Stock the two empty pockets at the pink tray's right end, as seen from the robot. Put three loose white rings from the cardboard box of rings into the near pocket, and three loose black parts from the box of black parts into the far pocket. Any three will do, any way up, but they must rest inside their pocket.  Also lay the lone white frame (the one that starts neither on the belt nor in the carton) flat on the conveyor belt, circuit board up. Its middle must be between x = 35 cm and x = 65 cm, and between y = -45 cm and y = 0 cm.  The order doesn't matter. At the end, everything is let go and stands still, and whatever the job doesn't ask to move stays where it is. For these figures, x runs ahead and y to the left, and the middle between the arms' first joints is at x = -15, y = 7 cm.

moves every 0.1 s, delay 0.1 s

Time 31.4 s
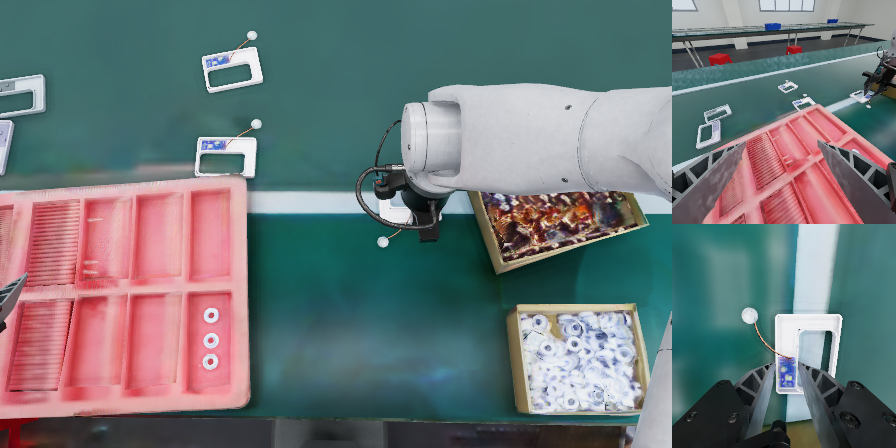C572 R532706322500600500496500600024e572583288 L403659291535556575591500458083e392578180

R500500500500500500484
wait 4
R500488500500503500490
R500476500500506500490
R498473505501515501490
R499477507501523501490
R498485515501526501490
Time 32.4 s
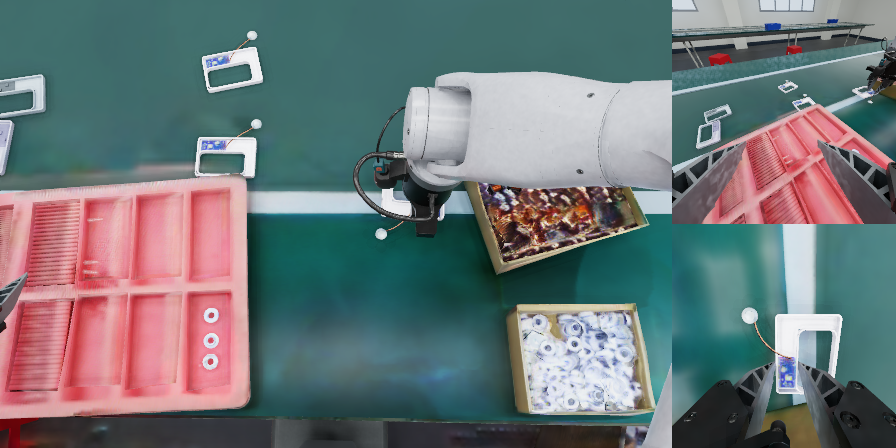C572 R532698322501600499512501599024e575580287 L403659291535556575591500458083e392578180

R497490524501527501490
R497495532501527500490
R497499536500527500490e483509507
R495501536500527501490e478508508
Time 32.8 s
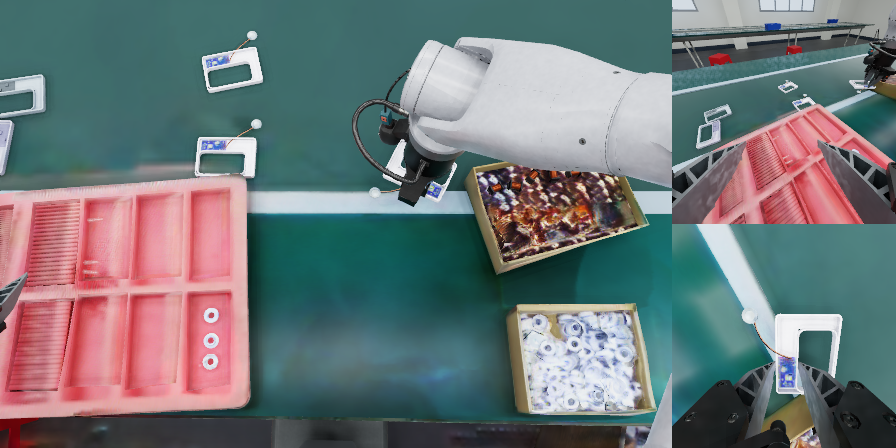C572 R531694332500600499550501587024e576584287 L403659291535556575591500458083e392578180

R497500536501526499490
R497501534501527499490
R495502535501527500490
R495506531500527500490e468515506
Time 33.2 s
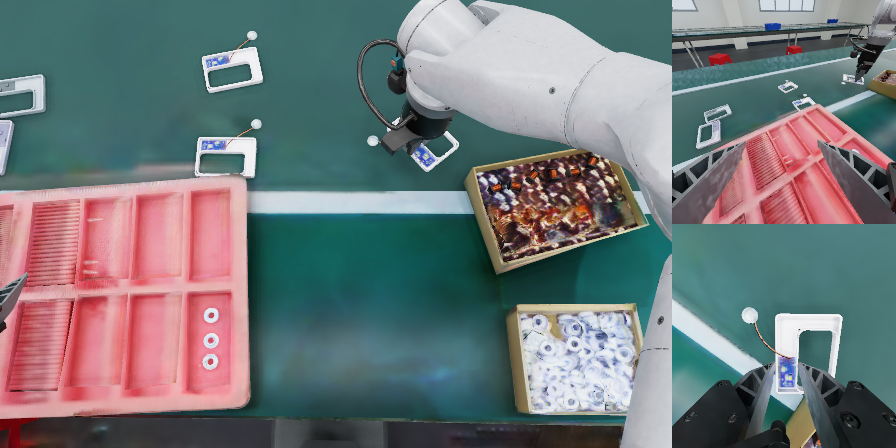C572 R531694346500600500580500560024e567589290 L403659291535556575591500458083e392578180

R495509527500527500490e465514505
R498517519501514498490
R499525508501504499490
R498526499
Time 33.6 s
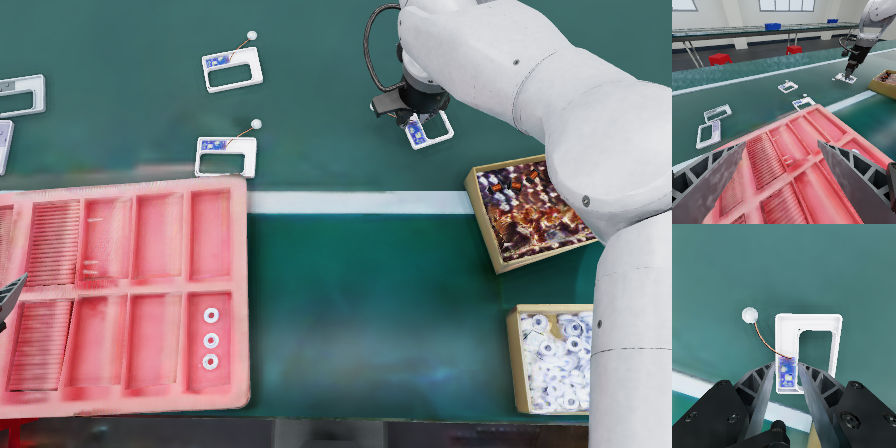C572 R531699356500600501594500535024e557596292 L403659291535556575591500458083e392578180

R499522499
R499512500500500500514e487507499
R499505499500500500514e490500501
R501499502500499499511
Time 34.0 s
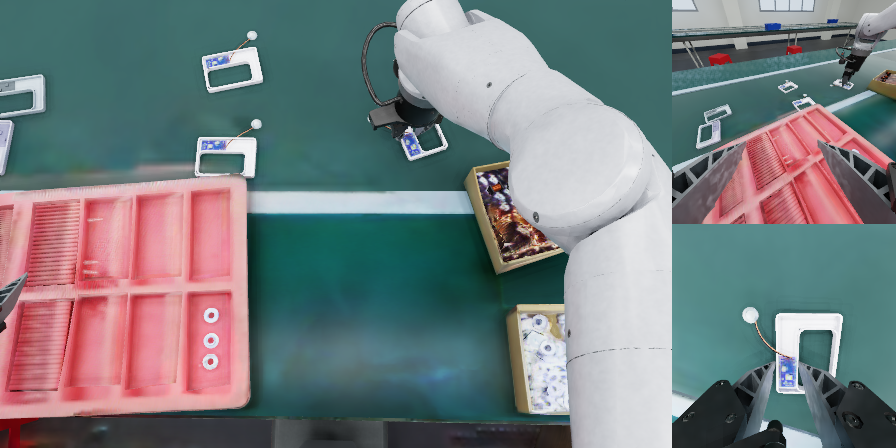C572 R530706355499600500594501534031e552602291 L403659291535556575591500458083e392578180

R500498502
hold
hold
hold
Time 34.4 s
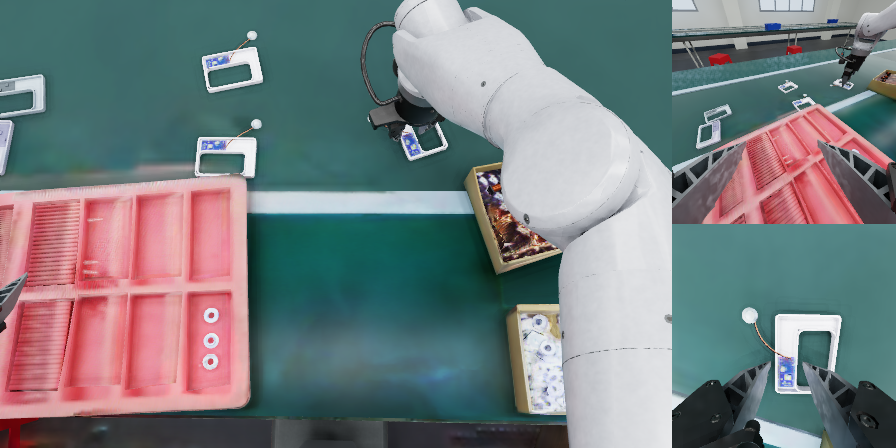C572 R530706355500600500594500534036e551601291 L403659291535556575591500458083e392578180

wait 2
R500483501500503500500
R500466501500507500500
R505451501501517500500
R510446499501526500500
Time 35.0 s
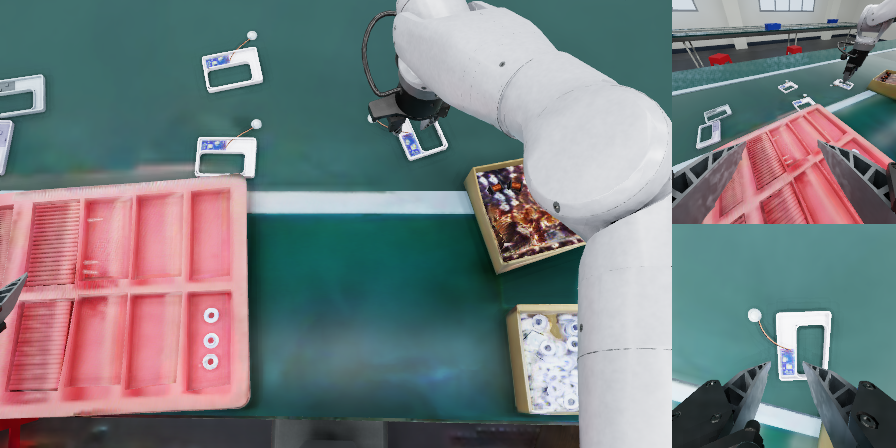C572 R530698355500600499597500525036e556594292 L403659291535556575591500458083e392578180

R531461490501529501487
R549477484501528500487
R564493475499529499492
R566498474500530500500
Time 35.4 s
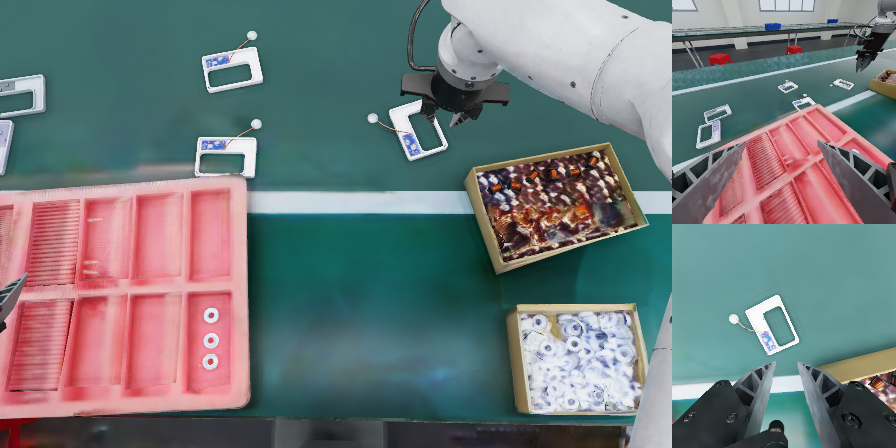C572 R543686349500600500599500485025e572581288 L403659291535556575591500458083e392578180

R566500473500530500500e564506467
R565500472500530501500e563515460
R550502476500525502500
R540503480499519502500
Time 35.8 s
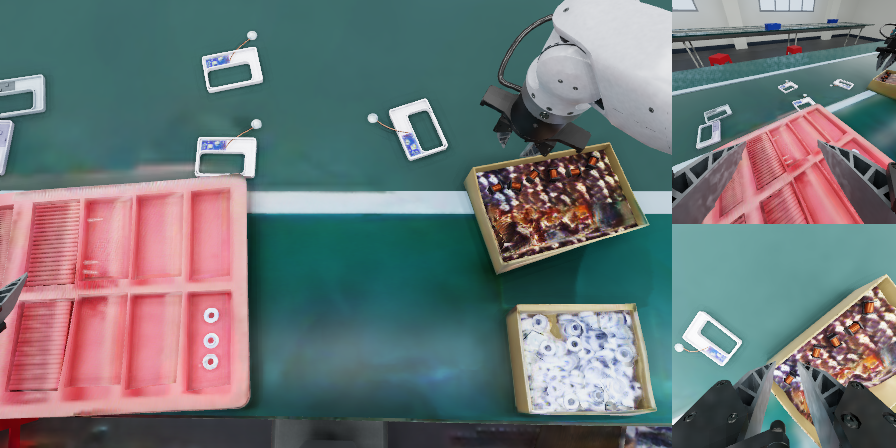C572 R568686338501600500584499446024e593582276 L403659291535556575591500458083e392578180

R519501490500509501500
R507501497500503500500
hold
hold
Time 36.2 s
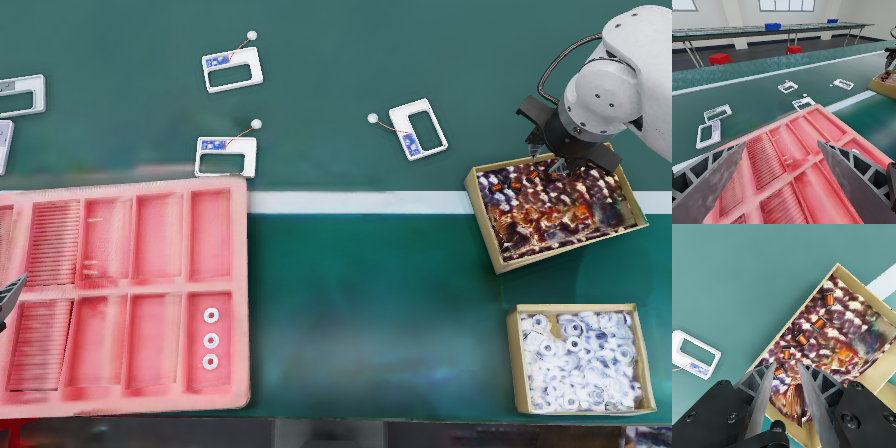C572 R575686334500600500577500436024e599584270 L403659291535556575591500458083e392578180

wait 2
R499509499
R500519499
R500523499
R501522498e500522499
R501514498e503522496
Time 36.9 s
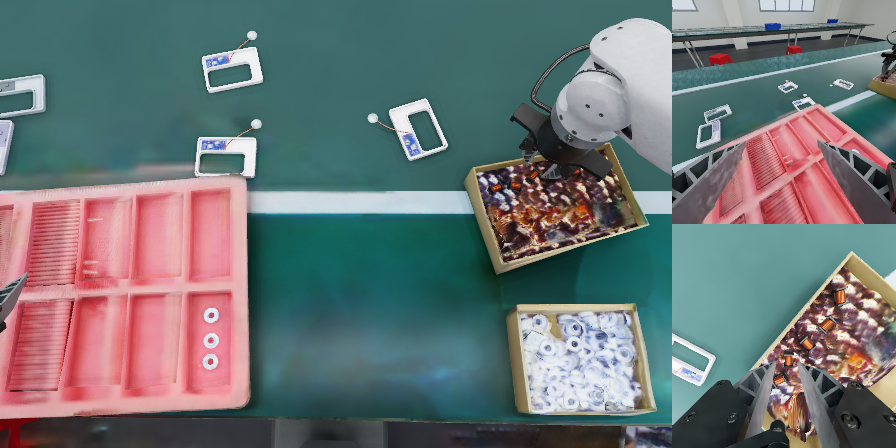C572 R575692335501600501577500437024e598587271 L403659291535556575591500458083e392578180

R500510497
R501505498500500501475
R501501500500500500475
R500500500500500500488
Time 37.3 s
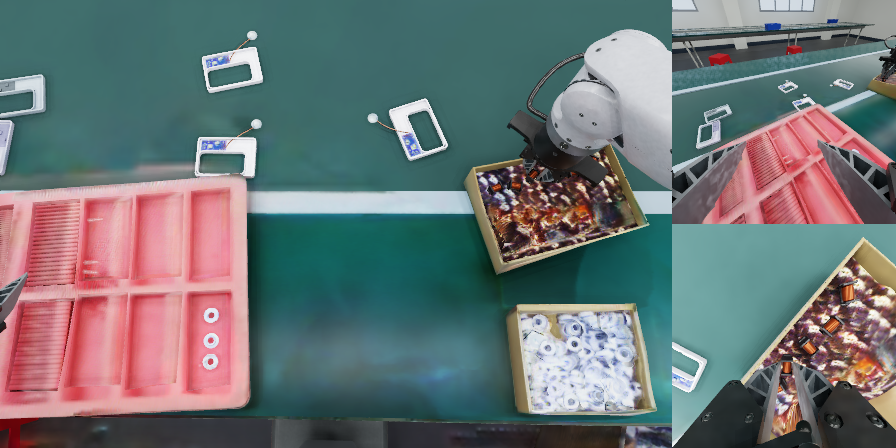C572 R575696334500600500577500436012e599592270 L403659291535556575591500458083e392578180

R500500500500500500488
R499500501500500500488
R500500501
R500500500
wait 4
R500484500500499500490
R500468500501497500490
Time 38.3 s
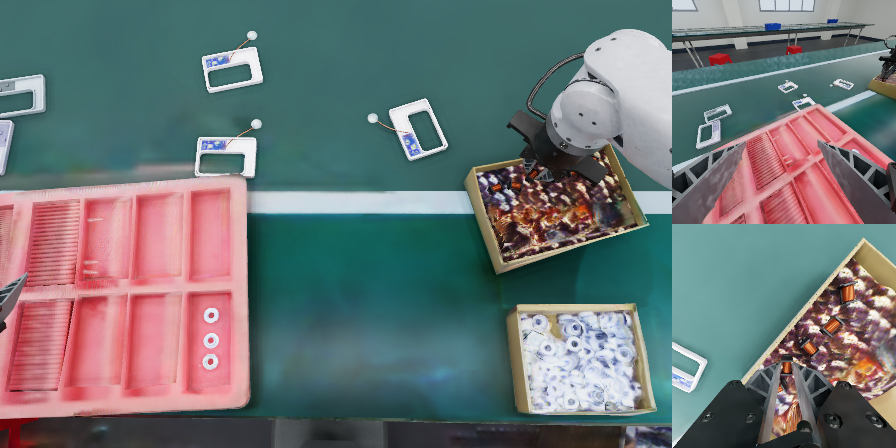C572 R575695333501600499577499437012e599591270 L403659291535556575591500458083e392578180

R474468500503493500490
R450479496503489500490e497502503
R432491492502486500490e488510511
R429500490502488501490
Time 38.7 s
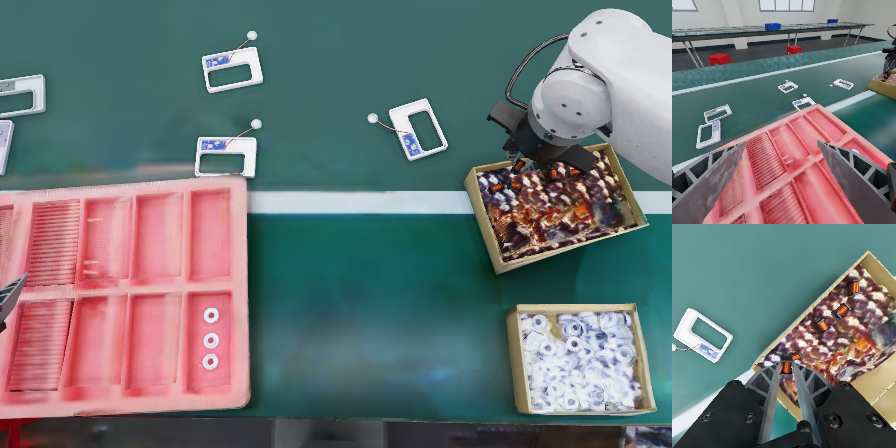C572 R563685333501600503584500445012e599589270 L403659291535556575591500458083e392578180

R429504487501488500490
R430503489502487499490
R429502490502487499490e467516522
R429502488502487500490e464519520
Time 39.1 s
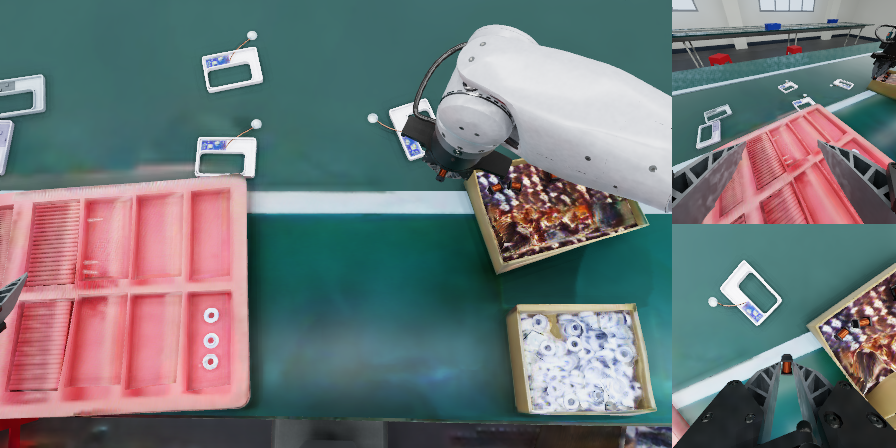C572 R536686330502600506591501459012e589592278 L403659291535556575591500458083e392578180

R427504487501487501490
R429504487501487500490
R428502489502487499490
R428502489502487499490
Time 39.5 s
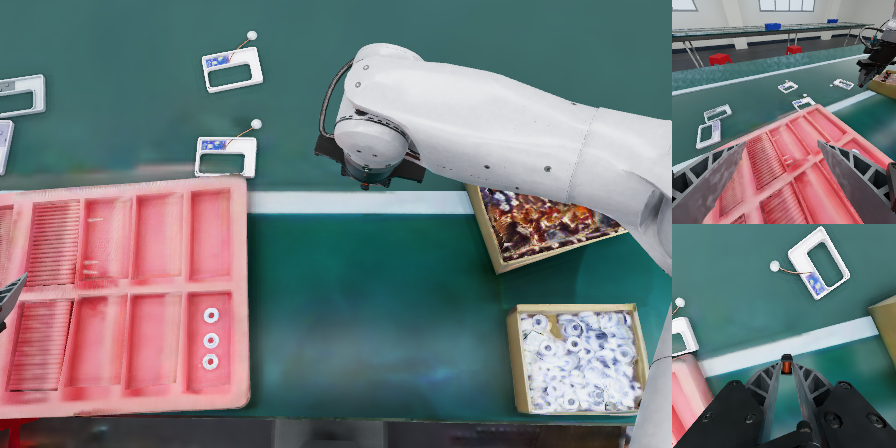C572 R512687328501600508596501473012e576597286 L403659291535556575591500458083e392578180

R428501489502488500490e444513510
R428501488502488500490e443514505
R428503486502488500490
R428503487502487500490
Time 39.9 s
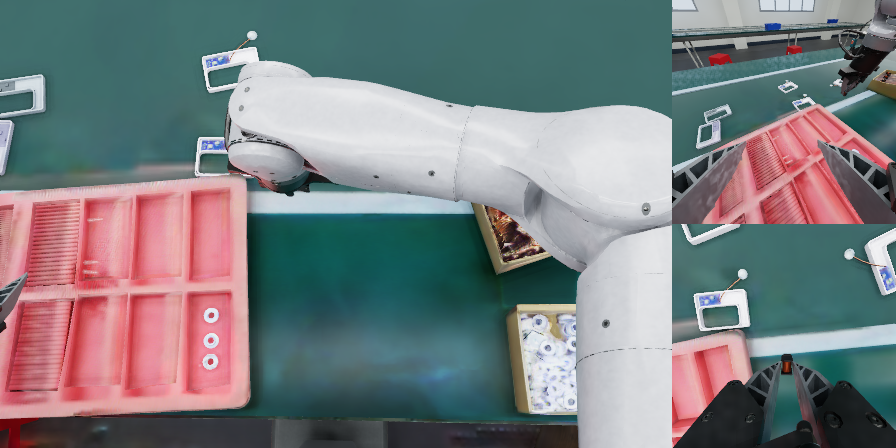C572 R481687325500599511600501491012e552602291 L403659291535556575591500458083e392578180

R431506488502487499490
R433510488502488499490
R457523490501493500490
R480533493
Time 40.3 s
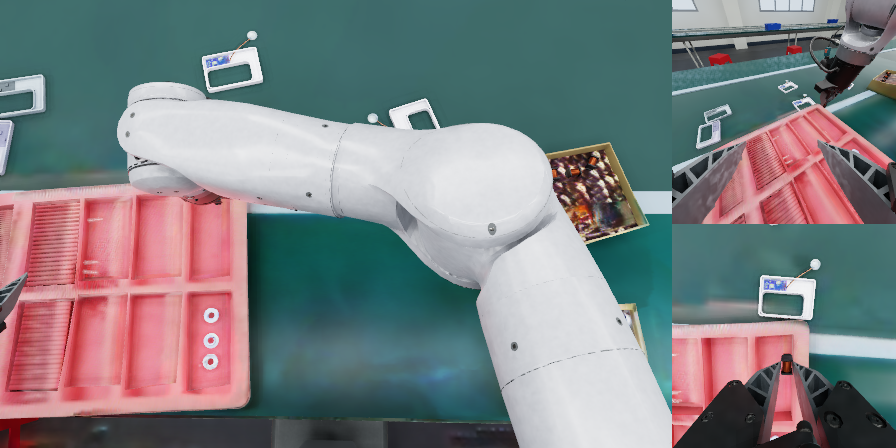C572 R456691323499599514600500507012e529605288 L403659291535556575591500458083e392578180

R498532497
R499524497
R499513498500499499514
R500506499500500499512
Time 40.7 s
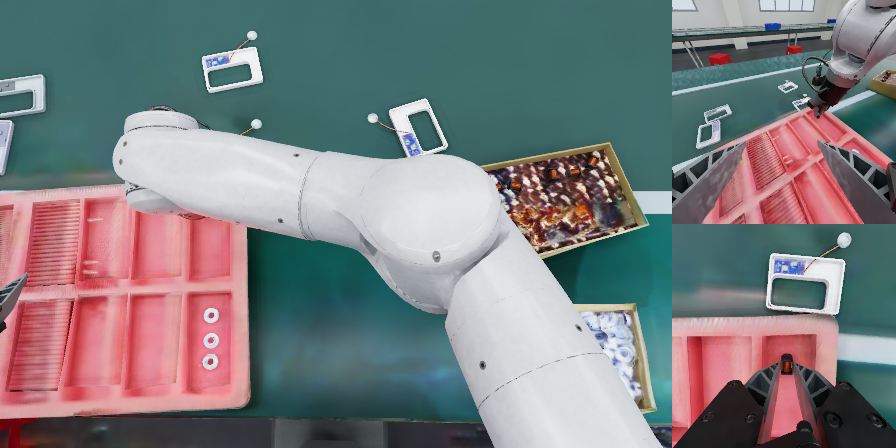C572 R453701322499599514600500508013e522610284 L403659291535556575591500458083e392578180

R499501500500500500509e501505498
Re502505499
hold
hold
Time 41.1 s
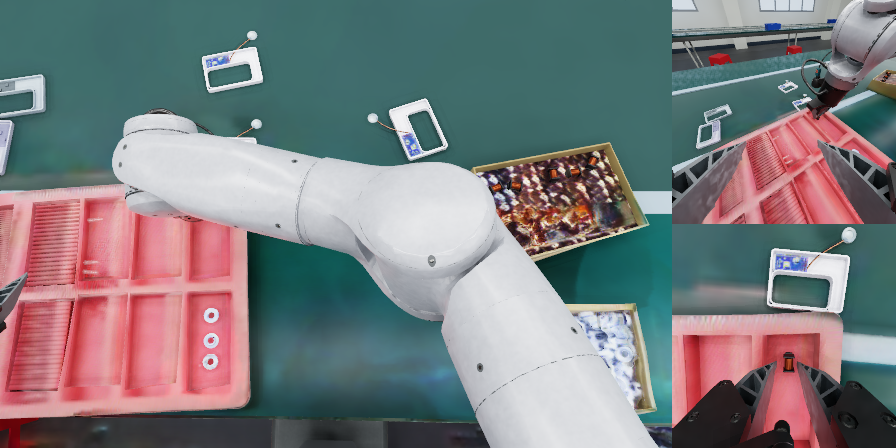C572 R452702321499599514600500508022e522612284 L403659291535556575591500458083e392578180

hold
hold
hold
hold
hold
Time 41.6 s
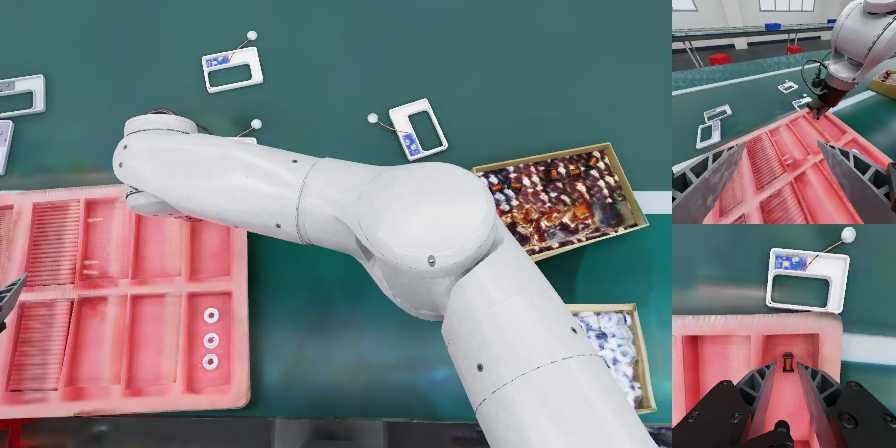C572 R453702321499599514600500508022e522611284 L403659291535556575591500458083e392578180

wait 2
R500485499500502500500
R500469498500503500500
R512457500500512502500
R527454503499520502500
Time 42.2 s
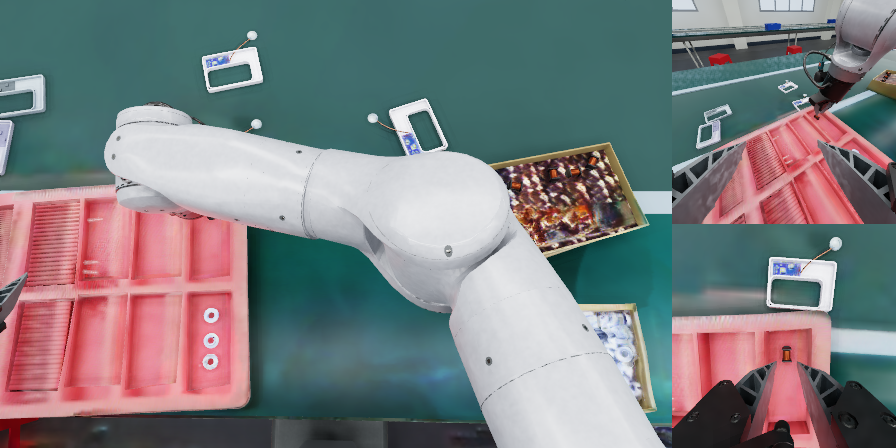C572 R454695320500599513600500502022e526609286 L403659291535556575591500458083e392578180

R549471509498520501500
R561489511498518502500
R571500511498519501500
R571500511498519501500
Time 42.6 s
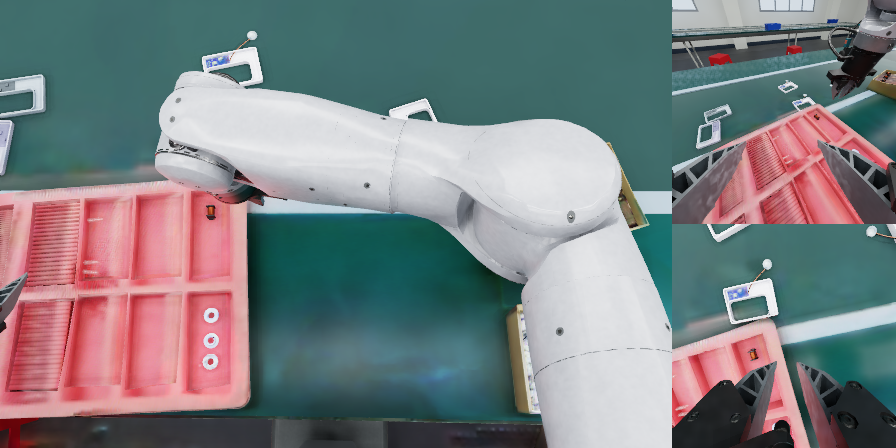C572 R472685321501599510597502475022e545606290 L403659291535556575591500458083e392578180

R569501509498519501500
R570502509498519501500
R569502508497519501500
R569501509498520501500
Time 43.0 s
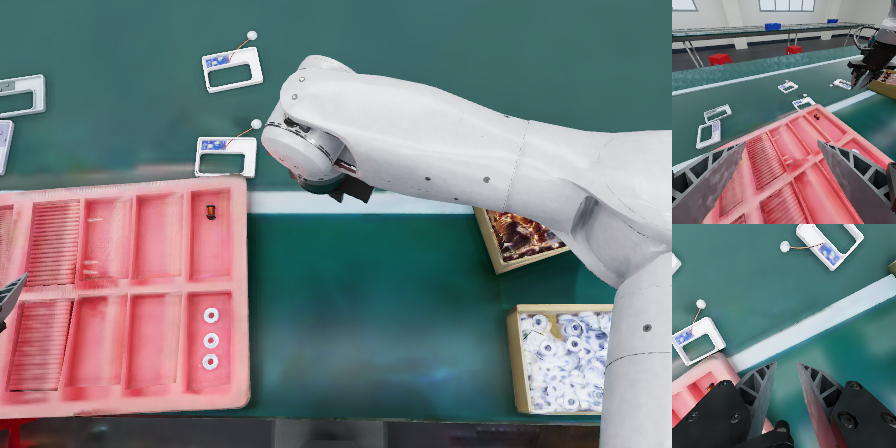C572 R500685324502600507587502451022e568605286 L403659291535556575591500458083e392578180

R569501509498520501500
R569501508498519501500
R569501508498520501500
R569501508498520501500
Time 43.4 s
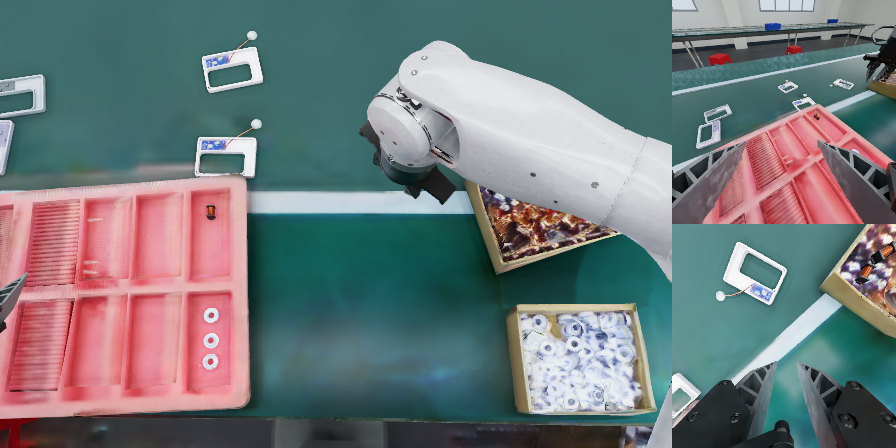C572 R527686326502600504571501429022e587604278 L403659291535556575591500458083e392578180

R568501509498519501500
R568501509498519501500
R555501507499516501500
R541501505499512500500e514505483
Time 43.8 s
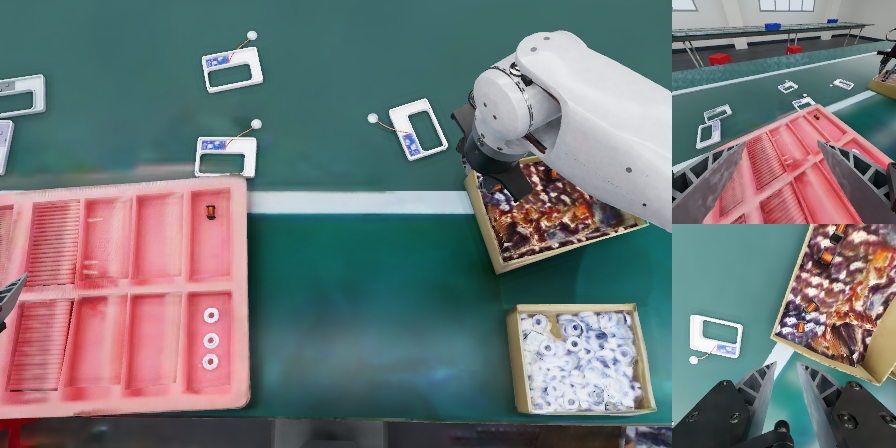C572 R553686328501600500550500413022e598602268 L403659291535556575591500458083e392578180

R520501502500506500500e506506490
R506502499
hold
hold
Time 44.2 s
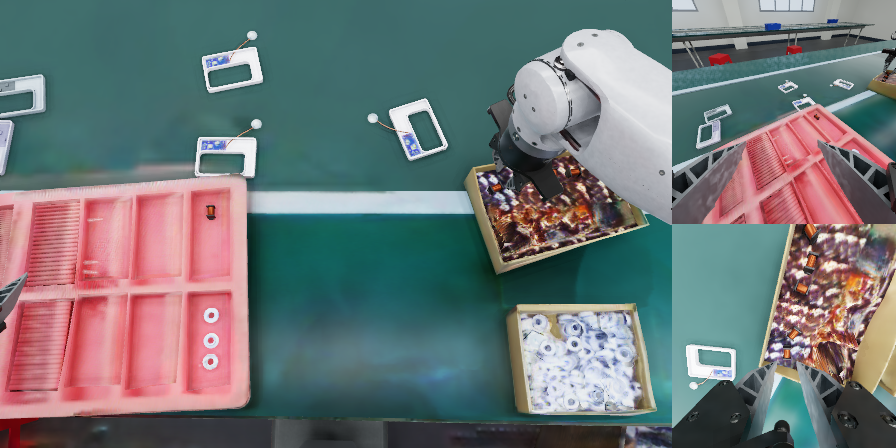C572 R561686329501600500543500410022e601603264 L403659291535556575591500458083e392578180

hold
R499510500
R499520500
R500524498
R500522498
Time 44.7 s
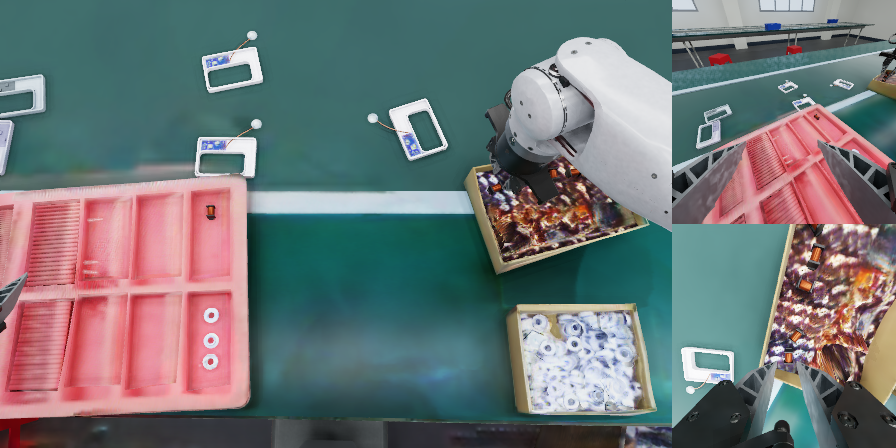C572 R560691329500600501543501410022e600604264 L403659291535556575591500458083e392578180

R500514499e496513498
R499508499e497512497
R497503498499501501477
R499501498499500501477
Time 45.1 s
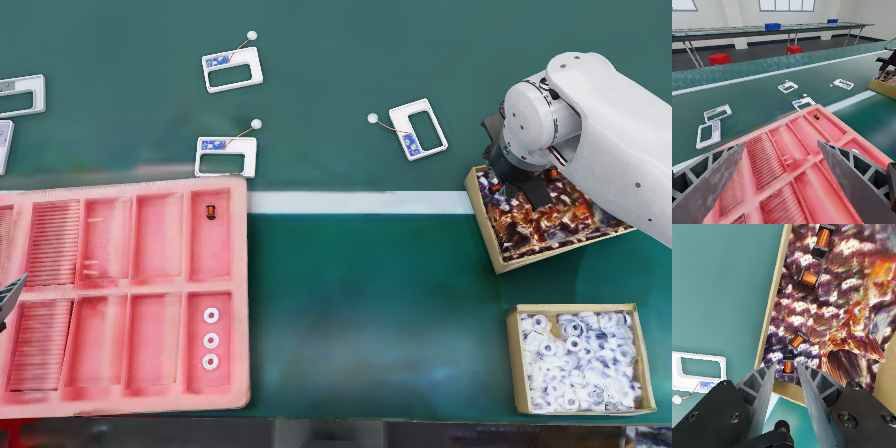C572 R561696329501600501543500410017e599608264 L403659291535556575591500458083e392578180

R500500500500500500488
R500500500500500500488
R500500500500500500488
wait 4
R500485500500498500490
R500469500500496500490
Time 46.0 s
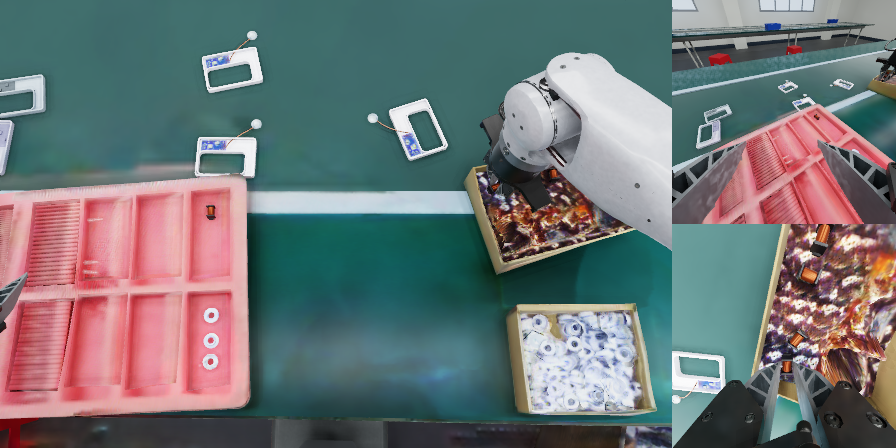C572 R560696329500600500543500410012e599609264 L403659291535556575591500458083e392578180

R479469500501489500490
R458478496501483500490
R438491490501479501490
R432498489501479501490
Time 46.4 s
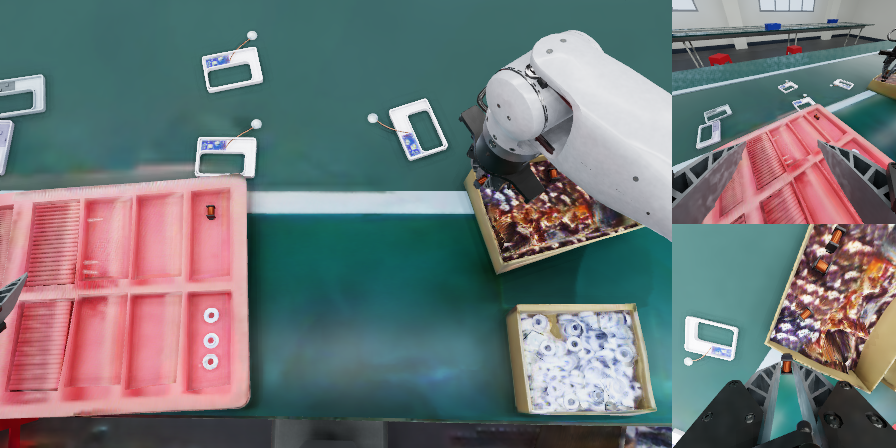C572 R553686327500600499555499416012e599606266 L403659291535556575591500458083e392578180

R430502486500478500490
R429501487500478500490
R428501487500478500490
R429501487500479500490e453498527
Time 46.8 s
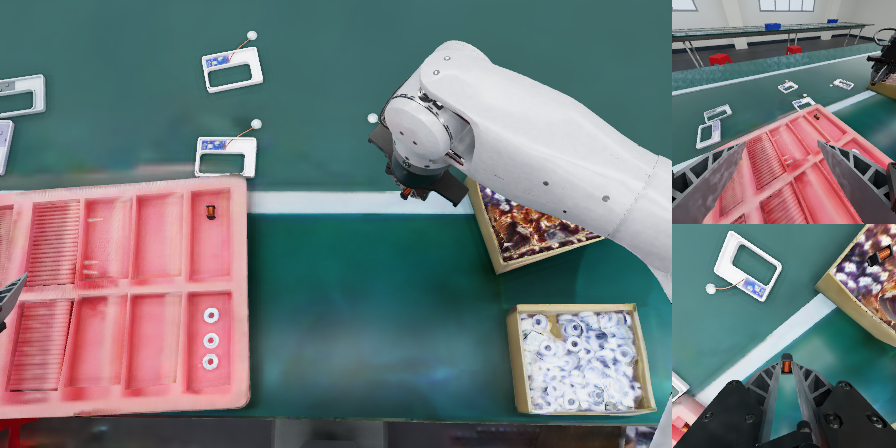C572 R523686323500600500579500439012e585609277 L403659291535556575591500458083e392578180

R429501487500479500490e449495525
R429500489501478500490
R428500488501479500490
R428501487501479500490
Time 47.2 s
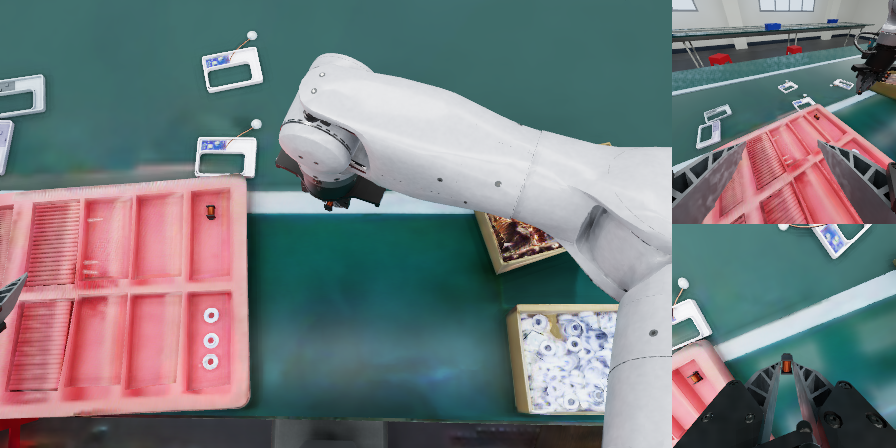C572 R499687320500600499592500461012e568609286 L403659291535556575591500458083e392578180

R429501486500479500490
R429501486500479500490e434493502
R431505486501479500490e433494495
R434508488502479500490
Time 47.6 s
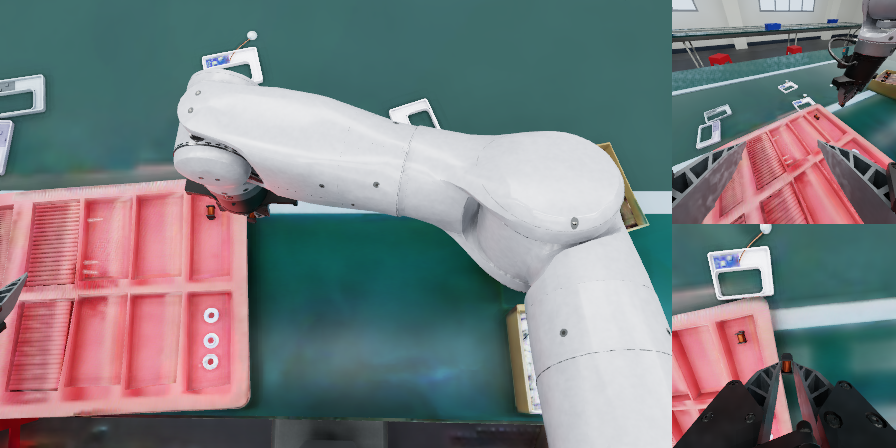C572 R468689315500600499600500493012e541609289 L403659291535556575591500458083e392578180

R457521491501488500490
R480533493500496500490
R497532497
R500524498
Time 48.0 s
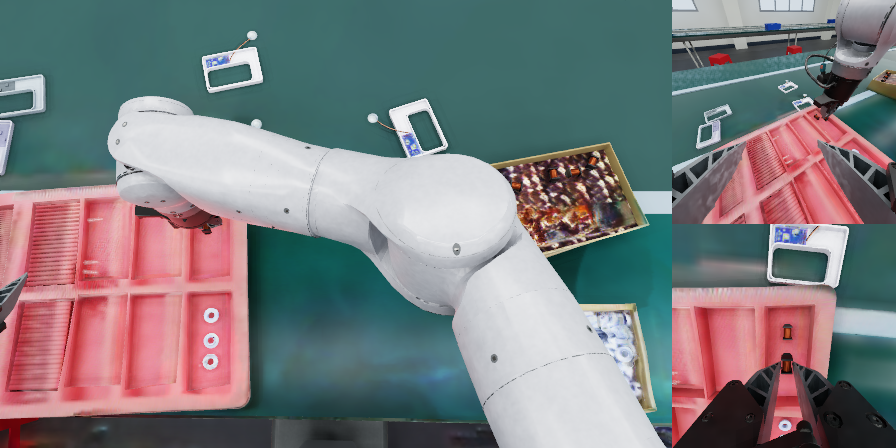C572 R453697313500600500600500508012e524611285 L403659291535556575591500458083e392578180

R499512499500500500514
R500505499500500500512
R500501500500500500509
hold
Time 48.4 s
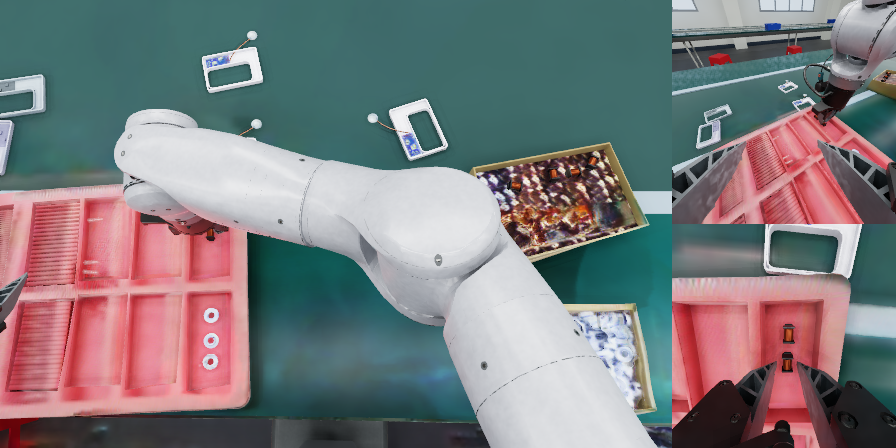C572 R453702313500600500600500508022e523613283 L403659291535556575591500458083e392578180

hold
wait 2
R500483500
R500466500500501500500
R516456507501503500507
